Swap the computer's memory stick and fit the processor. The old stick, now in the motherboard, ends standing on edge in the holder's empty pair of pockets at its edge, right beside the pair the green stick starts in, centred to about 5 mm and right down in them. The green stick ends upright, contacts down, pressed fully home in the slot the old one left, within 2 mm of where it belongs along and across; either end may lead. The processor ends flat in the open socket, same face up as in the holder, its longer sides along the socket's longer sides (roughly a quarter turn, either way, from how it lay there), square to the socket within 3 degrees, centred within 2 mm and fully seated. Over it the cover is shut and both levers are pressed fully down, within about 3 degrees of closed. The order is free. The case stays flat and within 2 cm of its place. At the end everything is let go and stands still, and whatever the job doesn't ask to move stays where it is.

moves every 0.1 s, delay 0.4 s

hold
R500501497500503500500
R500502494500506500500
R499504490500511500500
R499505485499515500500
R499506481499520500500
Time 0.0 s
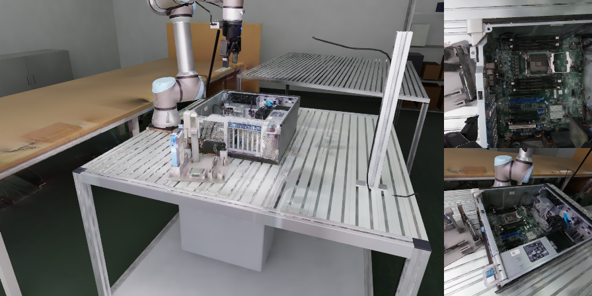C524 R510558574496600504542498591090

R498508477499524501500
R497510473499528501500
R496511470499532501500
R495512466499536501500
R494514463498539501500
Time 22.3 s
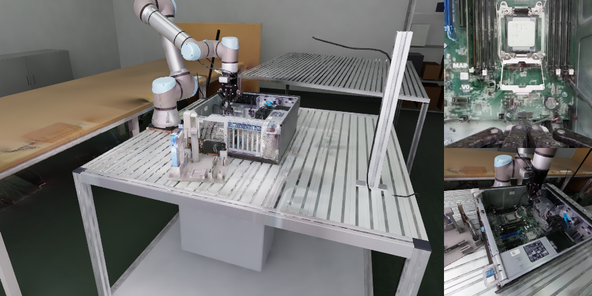C524 R511616622500600500407500537000

R499524501
R498524499
R497520495
R495515491
R493508487
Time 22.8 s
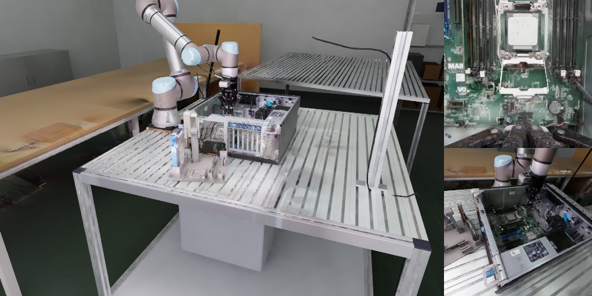C524 R512621622501600500407501537000

R492502483
R492499483
R491496481
R491494481
R491492480
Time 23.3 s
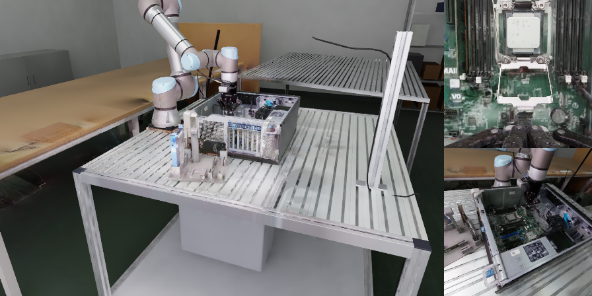C524 R511626621501600500407501537000

R491491479
R493493483
R493495482
R493498481
R492499480
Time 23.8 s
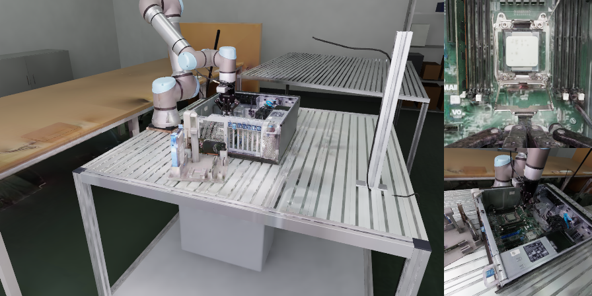C524 R508625615500600500407500537000

R491500478
R493501482
R493503482
R493506483
R492509481
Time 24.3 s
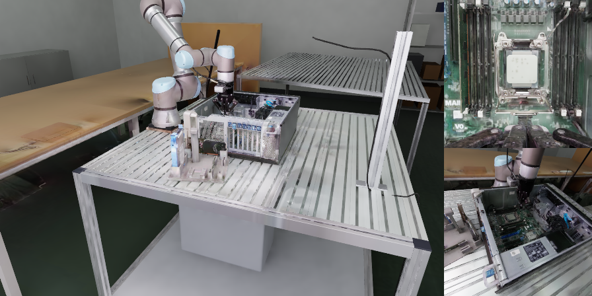C524 R506624609500600500407500537000

R492510481
R492510485
R493512486
R494513488
R494515488
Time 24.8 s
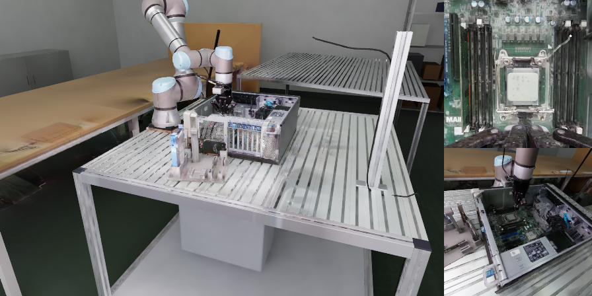C524 R504625603501600500407501537000

R494515489
R495515490
R495513492
R496512492
R496511493
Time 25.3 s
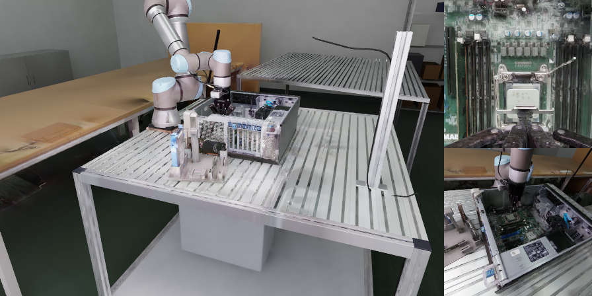C524 R502628599500600500407501537000

R496510493
R496510494
R496509494
R497508495
R497508495
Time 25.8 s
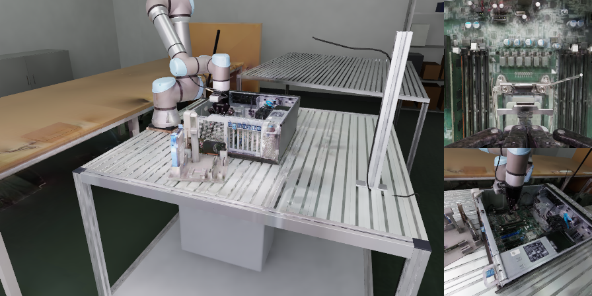C524 R501631596500600500407500537000

R497507496
R497506496
R497506497
R497505497
R498505498
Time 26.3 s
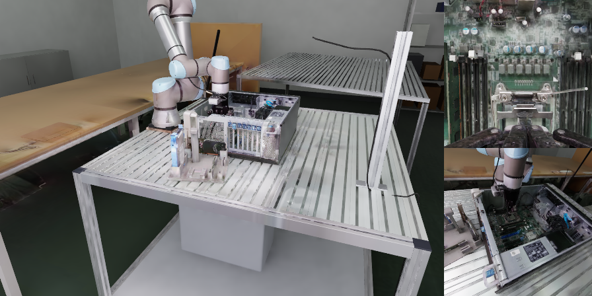C524 R500633594500600500407500537000

R498505498
R498505499
R498505499
R498505499
R498505499
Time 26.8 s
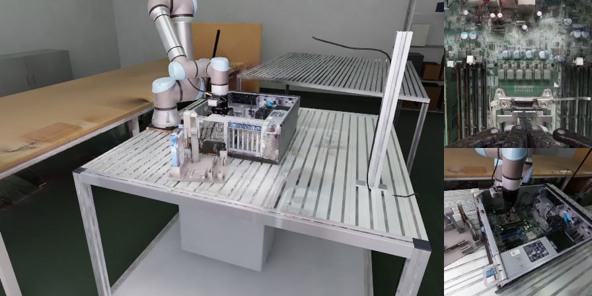C524 R500635593500600500407500537000

R498505499
R498505499
R499504499
R499505500
R499505500
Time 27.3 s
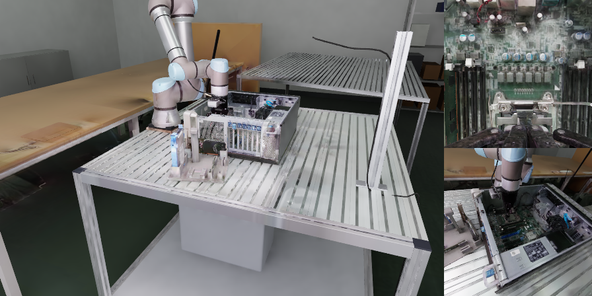C524 R499636592500600500407500537000

R499504500
R499503501
R499503501
R499502501
R499502501
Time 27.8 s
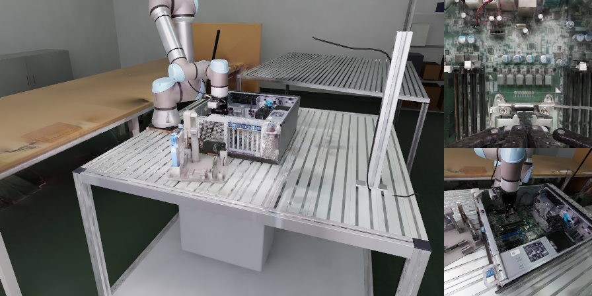C524 R499637591500600500407500537000

R499502501
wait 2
R499494501
R499487501
R494478488
R490469473
R485464460
R482462452
R485470461499500500540
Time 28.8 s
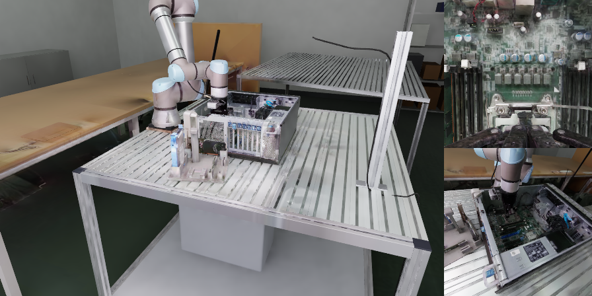C524 R499637592500600500407500537000

R489478472499500500540
R494487484499500500540
R497492491499500500540
R499496495500500500540
R499497497500500500538
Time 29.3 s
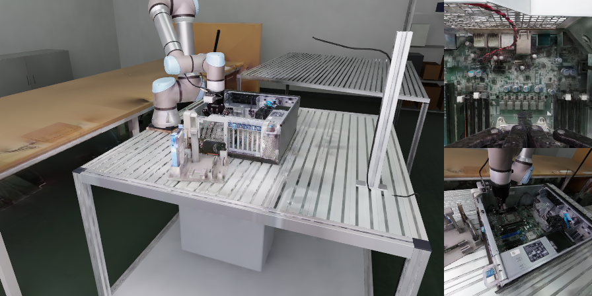C524 R495628582500600501407500537000

R500498499500500500527
R500499500500500500527
R500499500500500500517
hold
hold
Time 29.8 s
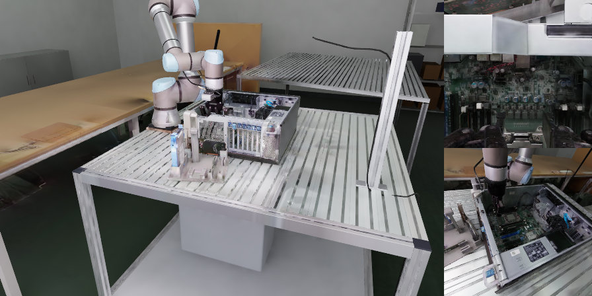C524 R494625578500600500407500537045

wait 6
R502503506
R504506511
R506508516
R506508516
R507506518
R508504519
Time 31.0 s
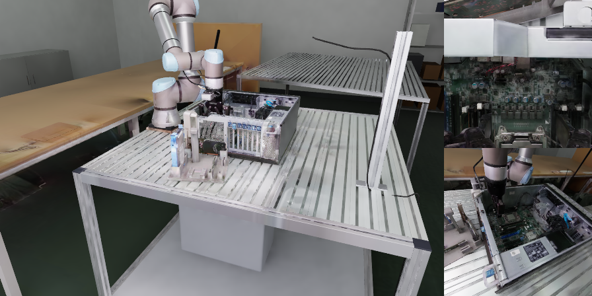C524 R494625579500600500407500537067

R508502521
R508501521
R508502521
R508504522
R508507522
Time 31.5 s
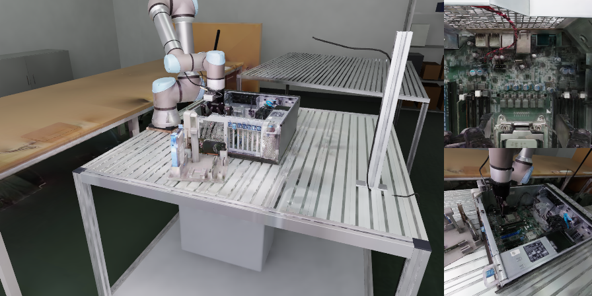C524 R496626583500600500407500537067

R508508521
R507510519
R506511517
R505512515
R505513513
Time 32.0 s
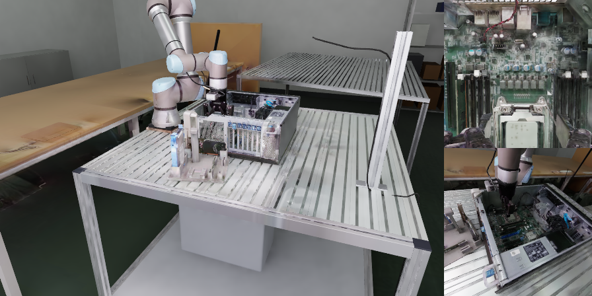C524 R498627589500600500407500537067

R504512512
R504511510
R503510508
R502510507
R502510505
